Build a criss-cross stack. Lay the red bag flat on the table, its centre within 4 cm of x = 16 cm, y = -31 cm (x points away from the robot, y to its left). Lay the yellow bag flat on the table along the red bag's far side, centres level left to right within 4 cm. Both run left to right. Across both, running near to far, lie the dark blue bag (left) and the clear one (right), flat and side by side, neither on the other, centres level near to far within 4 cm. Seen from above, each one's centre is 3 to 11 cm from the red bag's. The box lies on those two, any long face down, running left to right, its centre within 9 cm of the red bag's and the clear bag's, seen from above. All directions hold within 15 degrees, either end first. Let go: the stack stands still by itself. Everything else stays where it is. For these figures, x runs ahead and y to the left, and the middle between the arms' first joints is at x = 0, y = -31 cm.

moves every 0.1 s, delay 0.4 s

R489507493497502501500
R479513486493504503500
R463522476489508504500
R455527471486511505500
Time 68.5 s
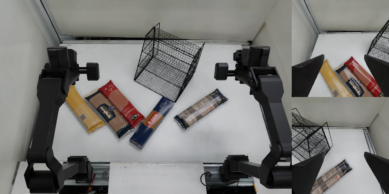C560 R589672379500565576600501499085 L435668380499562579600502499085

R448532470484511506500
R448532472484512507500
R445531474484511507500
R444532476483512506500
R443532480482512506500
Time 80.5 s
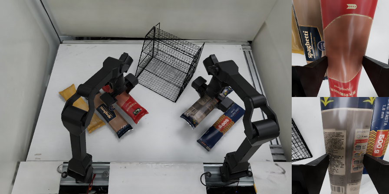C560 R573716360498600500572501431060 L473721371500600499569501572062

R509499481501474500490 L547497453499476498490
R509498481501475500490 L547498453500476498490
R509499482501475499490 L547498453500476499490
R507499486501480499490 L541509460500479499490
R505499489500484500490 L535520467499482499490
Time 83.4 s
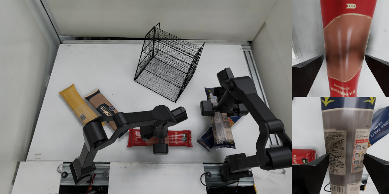C560 R581715345498600499600502499060 L515739328501600499502501600085

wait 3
L500486500
L499472499
L492455502500502500500
L484445505500503500500
L464461514501509500500
L447481521501514500500
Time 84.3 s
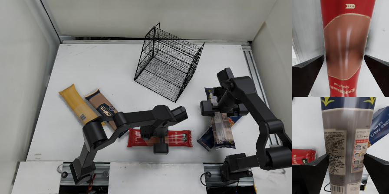C560 R581715345498600499600502499060 L515735328501600499502501600085

L439496526501516501500
L439499526501516501500
L438501525501516501500
L437500526501517500500
L437500526501517501500
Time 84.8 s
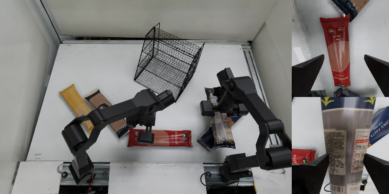C560 R581715345498600499600502499060 L496719336501600499518500598085

L438500525500517501500
L439500525500516501500
L437500526501516501500
L437500525501516501500
L438499525500517501500
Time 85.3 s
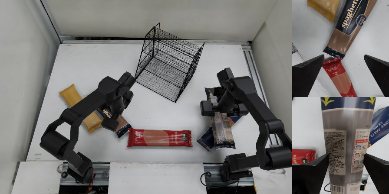C560 R581715345498600499600502499060 L465719349500600499544500590085

L439499525500517501500
L440499525500516501500
L452499520500512501500
L463499515500510501500
L482500508500505500500
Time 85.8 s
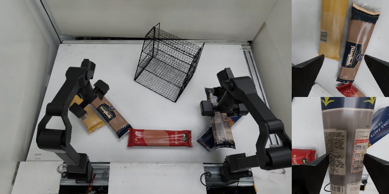C560 R581715345498600499600502499060 L434719362500600500568500574085

L494500502
hold
hold
hold
hold
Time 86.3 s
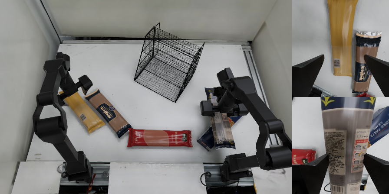C560 R581715345498600499600502499060 L419719369500600500577500564085

L499511500
L498521500500499500500
L498532499500498500500
L497536499
L498532500
L499526500
L500521500
